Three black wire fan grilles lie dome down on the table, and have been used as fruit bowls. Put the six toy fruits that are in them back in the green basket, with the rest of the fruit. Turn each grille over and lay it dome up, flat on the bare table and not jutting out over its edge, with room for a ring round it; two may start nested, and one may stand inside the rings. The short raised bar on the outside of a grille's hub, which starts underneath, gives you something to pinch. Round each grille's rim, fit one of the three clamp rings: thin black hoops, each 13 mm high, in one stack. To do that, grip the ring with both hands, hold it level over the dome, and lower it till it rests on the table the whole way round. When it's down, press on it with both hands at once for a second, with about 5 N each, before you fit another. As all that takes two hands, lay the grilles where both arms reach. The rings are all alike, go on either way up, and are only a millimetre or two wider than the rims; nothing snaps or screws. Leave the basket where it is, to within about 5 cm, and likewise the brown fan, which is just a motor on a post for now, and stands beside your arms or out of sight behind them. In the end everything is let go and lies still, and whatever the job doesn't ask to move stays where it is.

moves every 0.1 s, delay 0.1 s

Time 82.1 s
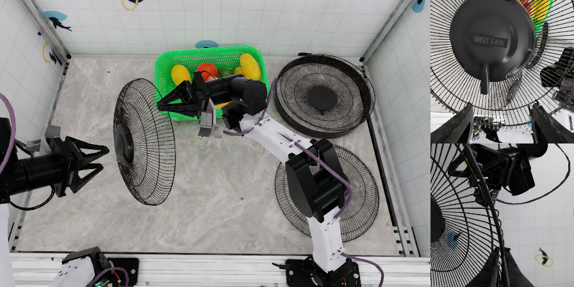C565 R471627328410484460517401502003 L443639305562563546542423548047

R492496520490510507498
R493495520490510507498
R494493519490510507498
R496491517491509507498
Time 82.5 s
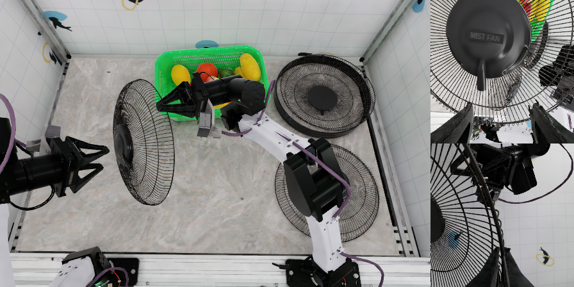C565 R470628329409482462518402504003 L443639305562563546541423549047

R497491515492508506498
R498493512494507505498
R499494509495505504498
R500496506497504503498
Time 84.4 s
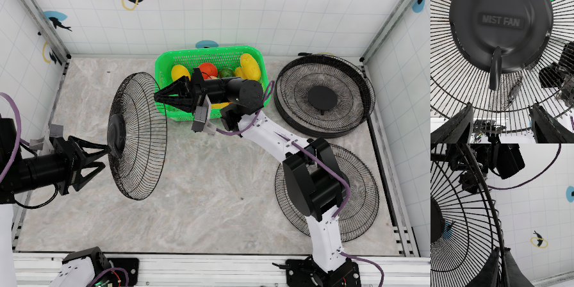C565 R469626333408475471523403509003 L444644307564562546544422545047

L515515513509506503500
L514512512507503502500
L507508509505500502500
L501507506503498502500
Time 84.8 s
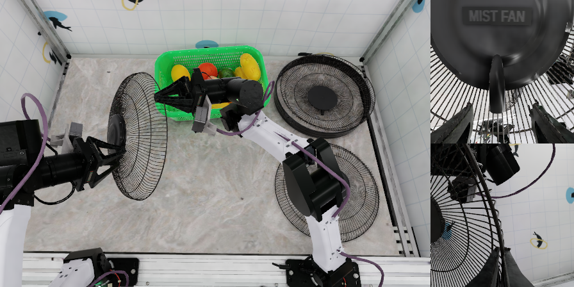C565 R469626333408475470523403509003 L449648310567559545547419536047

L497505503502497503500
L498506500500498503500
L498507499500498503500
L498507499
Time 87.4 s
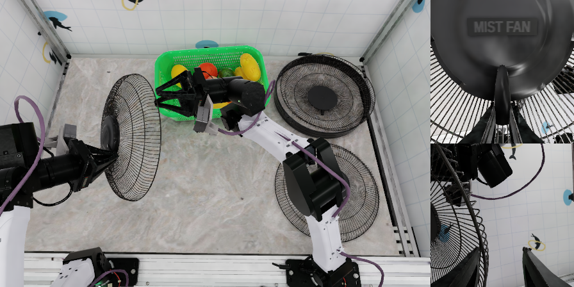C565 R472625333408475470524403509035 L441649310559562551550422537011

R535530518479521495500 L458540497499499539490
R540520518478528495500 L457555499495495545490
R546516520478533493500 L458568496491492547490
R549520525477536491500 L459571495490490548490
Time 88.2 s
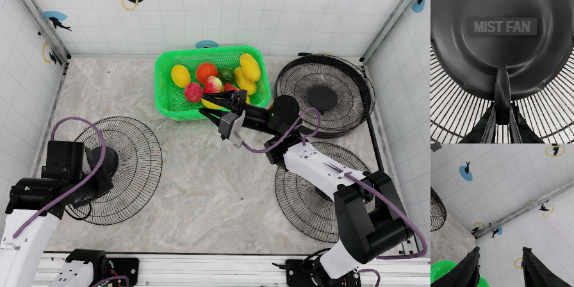C565 R496644343406495533522416550033 L430684301502595532588483545011

R561550520471534477500 L476529479487480517490
R563552516470533476500 L477531483490484514490
R566555512469532474500 L478525486493489512490
R568552510469531474500 L481514492496492511490
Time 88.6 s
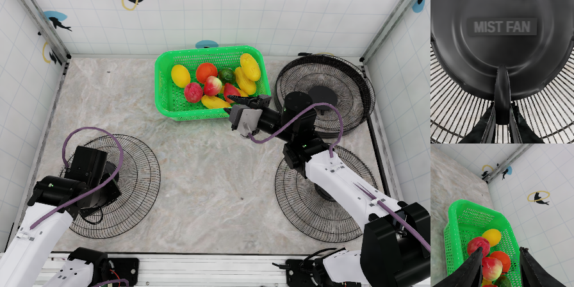C565 R513657349424528559526430566030 L429692296493597521583493556011

R570542508471530474500 L483505498499493510490
R572535505473530474500 L483504498499494510490
R574534502473529474500 L483504496498494511490
R576537500472528473500 L482504494497494511490
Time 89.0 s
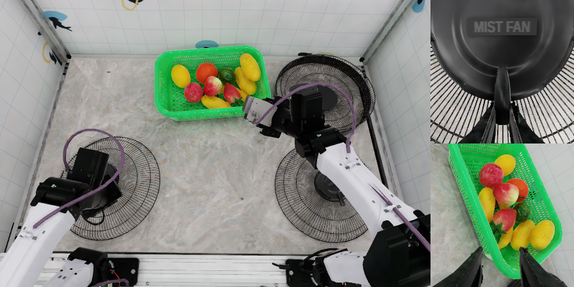C565 R532666353455560566533443575030 L428693297493597523582493557011

R578544500470529473500 L483504494497495510490
R580548497468529473500 L486504494497496509490
R579545494469528473500 L489502495498498507490
R578538492471527474500 L492501495498499505490
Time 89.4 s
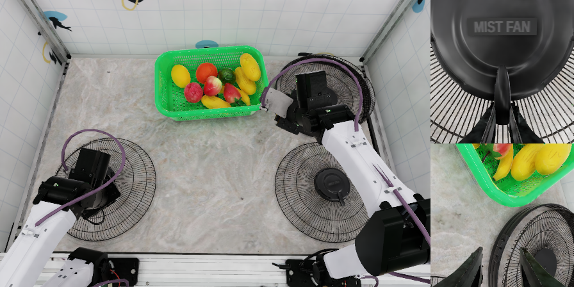C565 R554677357491584553542455579030 L426694297486597522580498561011

R566530490477523477500 L495500495498500503490
R555524488481518481500 L497500495
R536516487487511487500 L499501496
R522509490492506493500 L500500498
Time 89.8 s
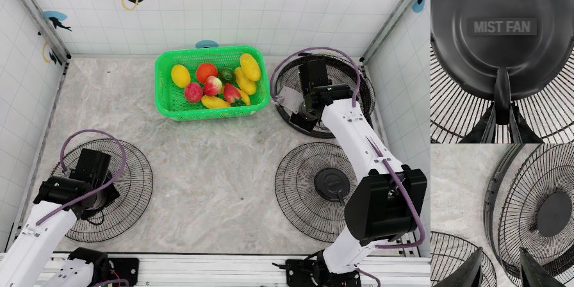C565 R570684357518592535550461578030 L424694296483596520579501561011

R513505492495503496500
R509504495497502498500
R508503497497502499500
R507504498
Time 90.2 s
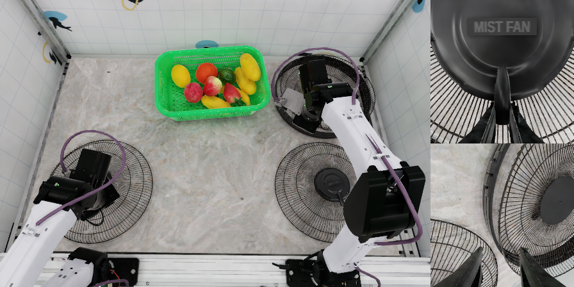C565 R572685355521592532550461578030 L424694295483596520579502561011

R506504498
R504504498
R501502499
hold
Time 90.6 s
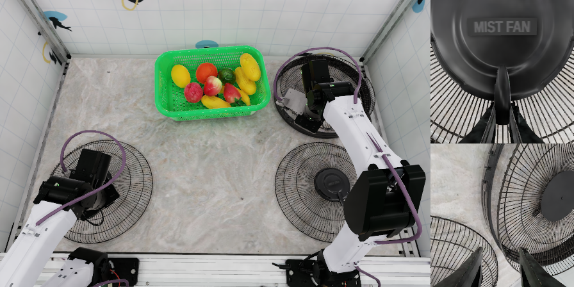C565 R573685355522593531551462577030 L424694295483596520579502561011

hold
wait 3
R502511504 L501504501
R505522508 L501508501
R507530510 L501513501
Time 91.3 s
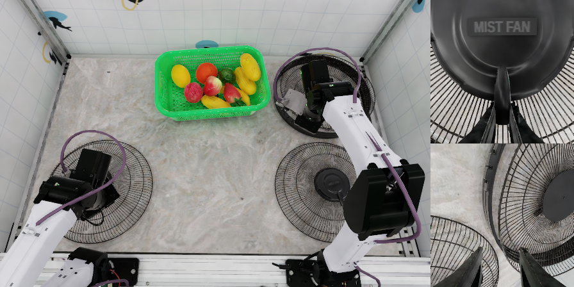C565 R574687355522593530551463578030 L424694295483597519579502561011

R507535511 L501516502
R505532511 L502515506
R503528512502497500500 L503514509503500499490
R501518510502497500500 L503509509504500499490
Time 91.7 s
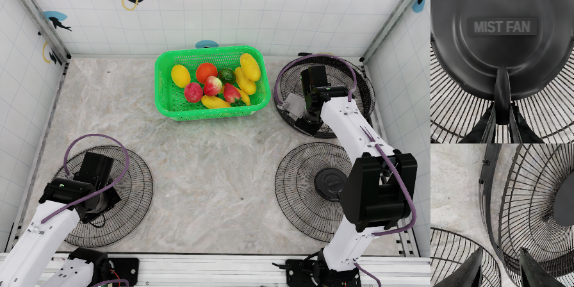C565 R577696357523593528553464577030 L424699294482597517579504561011

R499511507502497500500 L503506508504500499490
R498507504502497500500 L502504504
R498505502502497500500 L502503504
R499506501501497500500 L502503503
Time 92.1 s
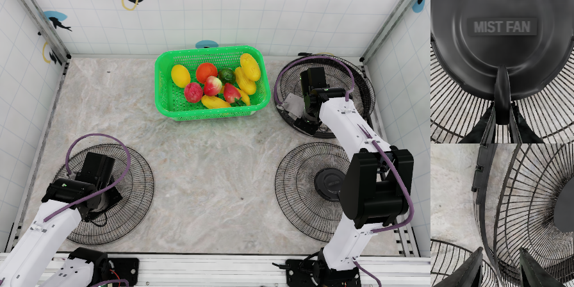C565 R577698359523593529553463576030 L424700295482597518579503561011

R499506500500497500500 L502503503
R499504501501497500486 L501502503502500499519
R499502502501498501486 L501501501501500499519
R499502501501499501488 L502484499500500500515
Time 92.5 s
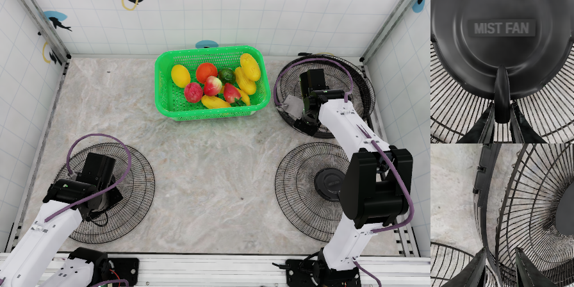C565 R577700359523593529551463578017 L425700297483596521579501561028

R499500501501499501494 L502469494
L503456493
L503451489
R500499500500500501488 L500468484496498500500
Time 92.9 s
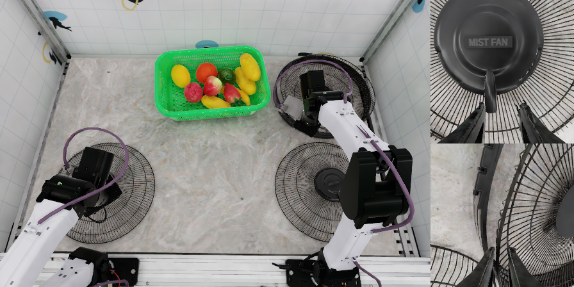C565 R577700359522593530550462578012 L426689299484595526580497559028

R499499500500500501488 L498486481493498500500
L496497482493498501500
R501497501 L497497486494499501500
R501497501 L498497489495499500500
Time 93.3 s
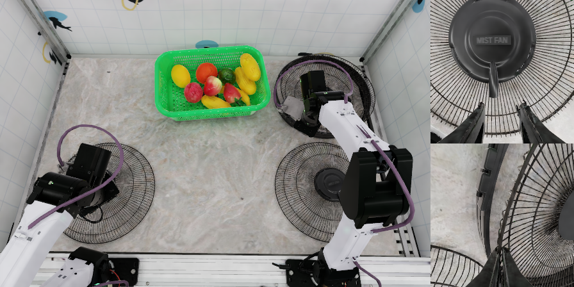C565 R576700359521593530550464578003 L426686297483596524580499560028

R501497501 L499497490496499500500
R501497501 L499496493497499500500
R501497501 L500497495
R501497501 L500498497
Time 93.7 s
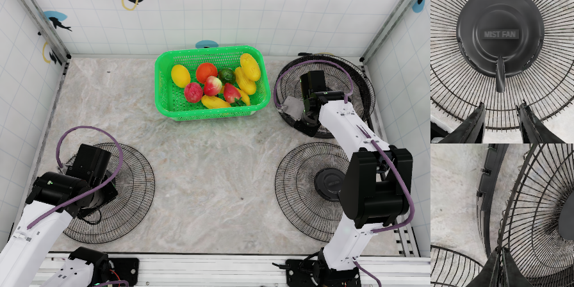C565 R576700359521593530550464578003 L426686295482596521579501561028

R501497501
R501497501
R501497501
R500497501 L501499501
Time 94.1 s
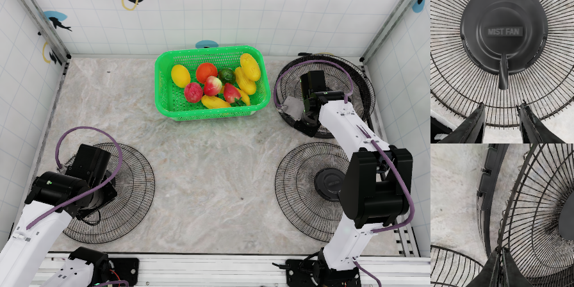C565 R576700359521593530550464579003 L425685294482596520579502561028

R500497501 L501499501
R500497501
R500497502
R500497502
R500497502
R500484502 L503493501499498495500
R500471502 L505485502499497491500
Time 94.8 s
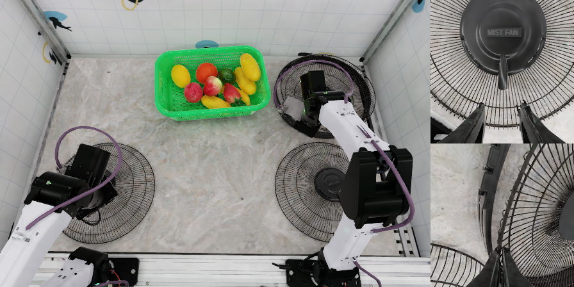C565 R576700358521594528550465579002 L426685295483596521579501561028

R500457504 L513476503497495486500
R500447506504501499498 L519473502495493483500
R498441503506502503498 L530474503491493479508
R496440498507504507498 L538474503490491476508
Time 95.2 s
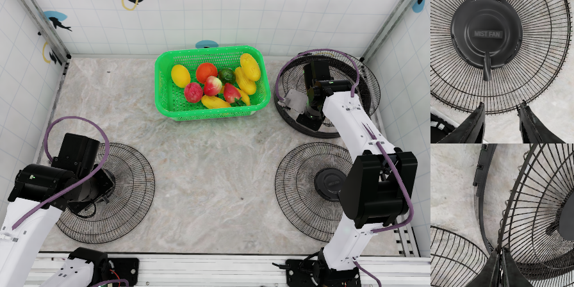C565 R576688360521594528550465579002 L431674298496597522575488565032

R488436486509507515498 L543476504489490475509
R481430477512510521498 L547476503488490474505
R472422469514513528498 L550476504488491473507
R465417466516514533498 L552476504487491472505
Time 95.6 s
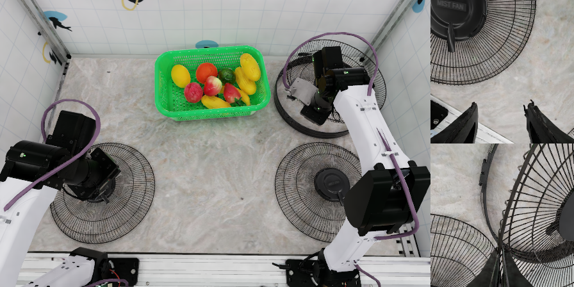C565 R572672353509595531561470573002 L442663302518597517564475573042

R459418464515514537498 L552475505487492471506
R454423462514514539498 L552474506487492471500
R449428461511513542498 L553473506486493470500
R447430460509512544498 L553471507485494469500
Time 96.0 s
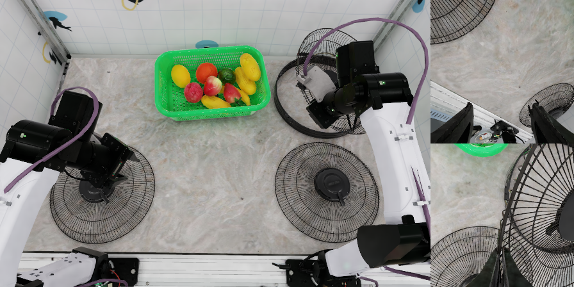C565 R563650341485589543581486558003 L456654306541590513550466579047

R441431459507510546498 L552470507484496468500
R437431458507507549498 L552469508484497468500
R435432458504505551498 L548471507485499470500
R436436459502503553498 L544472508487500472500
